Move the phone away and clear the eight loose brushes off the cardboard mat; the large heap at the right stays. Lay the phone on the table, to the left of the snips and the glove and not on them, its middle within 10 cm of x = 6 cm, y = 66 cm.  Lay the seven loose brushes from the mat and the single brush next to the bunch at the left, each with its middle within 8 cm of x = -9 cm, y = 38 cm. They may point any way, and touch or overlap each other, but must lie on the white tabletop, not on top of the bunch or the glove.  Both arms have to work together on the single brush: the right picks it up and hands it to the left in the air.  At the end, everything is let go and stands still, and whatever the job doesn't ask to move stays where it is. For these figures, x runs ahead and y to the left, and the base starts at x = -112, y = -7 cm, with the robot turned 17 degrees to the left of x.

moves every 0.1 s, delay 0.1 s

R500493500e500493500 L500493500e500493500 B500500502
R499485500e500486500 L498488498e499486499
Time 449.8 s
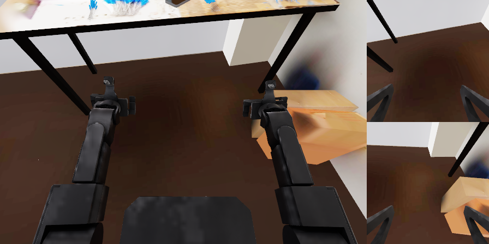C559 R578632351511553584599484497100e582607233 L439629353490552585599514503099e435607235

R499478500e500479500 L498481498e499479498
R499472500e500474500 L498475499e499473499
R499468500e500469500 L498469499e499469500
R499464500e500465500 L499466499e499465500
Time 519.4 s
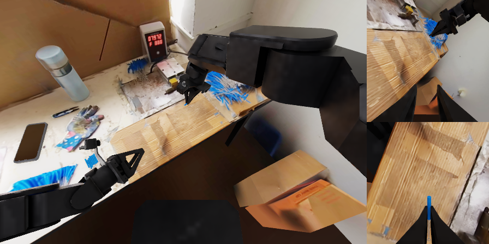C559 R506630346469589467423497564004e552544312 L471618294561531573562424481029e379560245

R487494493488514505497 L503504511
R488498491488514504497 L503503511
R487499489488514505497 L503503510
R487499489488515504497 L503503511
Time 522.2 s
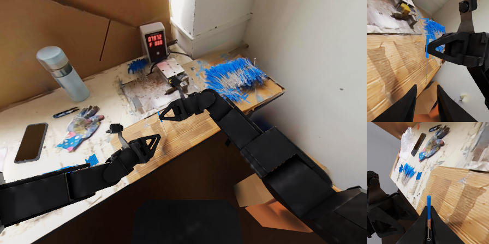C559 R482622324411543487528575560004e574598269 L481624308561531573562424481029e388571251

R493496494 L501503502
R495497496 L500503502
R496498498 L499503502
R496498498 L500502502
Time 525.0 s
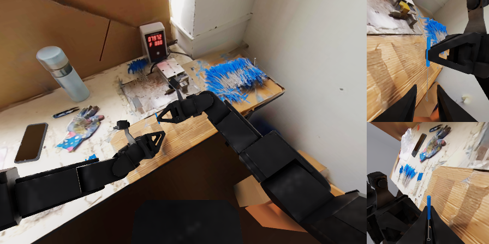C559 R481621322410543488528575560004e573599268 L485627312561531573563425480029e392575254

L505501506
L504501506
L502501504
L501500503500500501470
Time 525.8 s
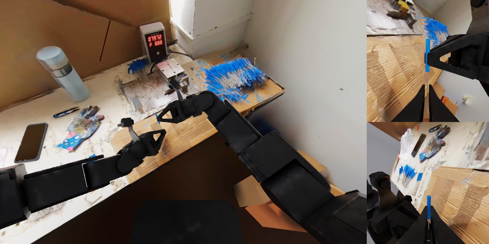C559 R481621322410543488528575560004e573599268 L487628315561531573563425480005e393576256

L499499499500500500495
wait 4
R500499499500500500527
R500499499500500500527
R500499500499500500519
hold
hold
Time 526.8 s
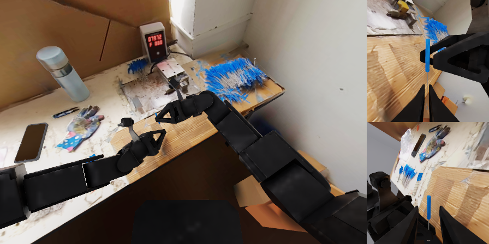C559 R481621322410543488528575560030e573599268 L487628315561531573563425480006e393576256

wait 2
R504497500 L494499496
R508495501 L487500493
R518490503 L474502488494498504495
R527487505 L466506482489495509495
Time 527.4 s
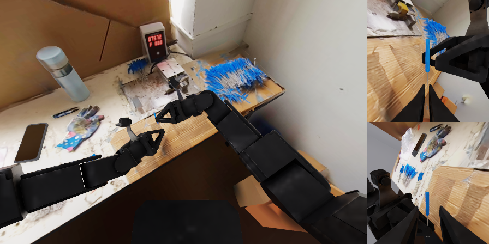C559 R482619322410542486527576559030e575598267 L482629314558535573565426483006e391573255

R535487507 L472499481488495509495
R535486506 L481494483487495508495
R532485505501501499540 L484491486488495508495
R531485505502501499540 L484491487488496508495
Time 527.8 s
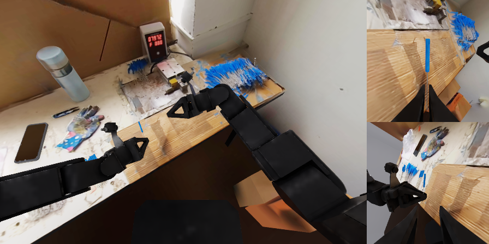C559 R494615324410543487528576559044e582597267 L469633306544559568577437505006e385567252

R524488504501501500525e526488503 L483491488488495508495
R518492503501501500506e523487505 L482490491489495508495e494492496
R512501498501499497500 L483490493490496508495e496494496
R504496499 L481492491489494508495
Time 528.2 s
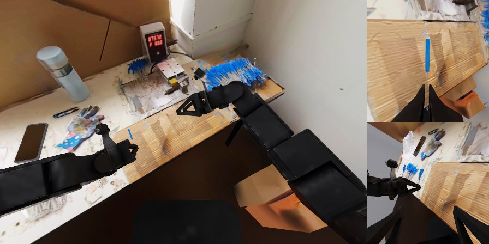C559 R501613325410542489528576558069e588595266 L459633301526579556585454526006e383564251

R501496499 L481494488488494509495
R501497500 L481494490488495509495
R501498500e508491507 L482493494489495508495e503506495
R501497500e509490507 L483493495489495509495e506512494
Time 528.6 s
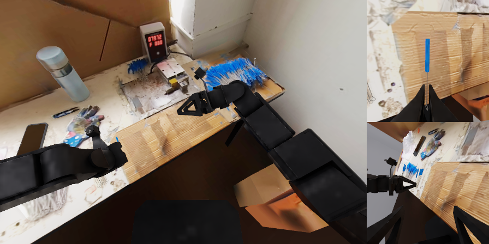C559 R500612324409541489527577558069e589594267 L448634296509591540588474539006e383564251

R505500500501498497500 L488498490489494507495
R505499500 L492503485487495506495
R503499500 L484511489489495507495
R504500500 L484518493492496506495e506509498
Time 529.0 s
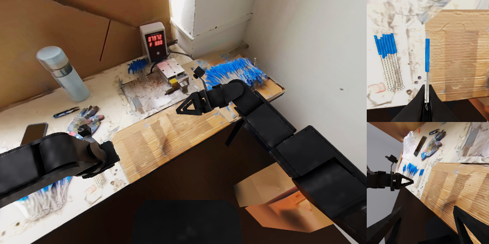C559 R500612325410542488528576559069e590593268 L441636290495597524587493549006e385568250

R504500500 L484518493493496506495e505508496
R504500500 L495521490495497501495
R504500500 L497520495
R504500500 L495519494
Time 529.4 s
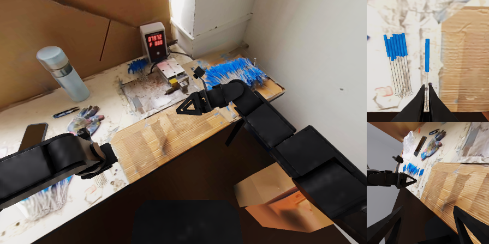C559 R500612325410542488528576559069e591593268 L437643290490598519585498553006e386569250

R503499500e507493503 L496516494
Re506494504 L497513495
L499511496
R500498500 L500507497
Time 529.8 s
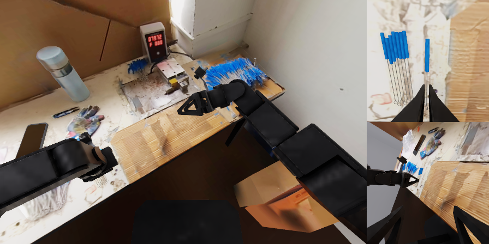C559 R501612325411543488528575559069e592592269 L435648289489598519585499553006e386570249

R499498500 L502507497
R500498500 L502508497
L502510496
L501509496
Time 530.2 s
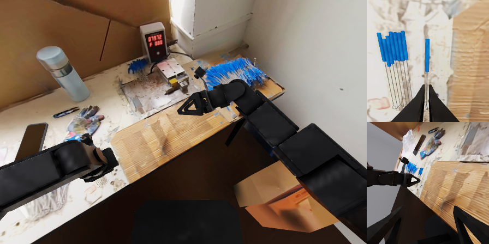C559 R501612325411543488528575559069e592592269 L435650289489598519585499553006e386571249

L502506497499501500514
L502503497499501500509
L502501498500500500506
L502501499
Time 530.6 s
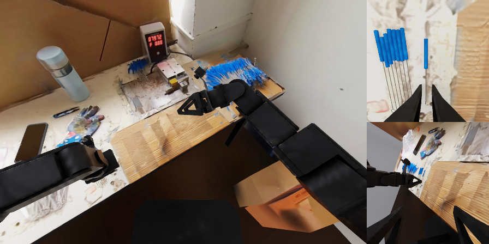C559 R501612325411543488528575559069e592592269 L435651289489598519585499552014e387571249

L503501498
L503501498
L502501499
L502501499
L502500499
L502500499
L502500499
L503500499
L502500499
L502500499
L502500499
L502500499
L502500499
L502500499
L502500499
hold
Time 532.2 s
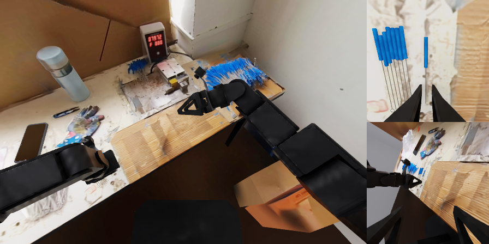C559 R501612325411543488528575559069e592592269 L436652288490598518585499552014e387571249

hold
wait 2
L500493499
L500486500
L497469499
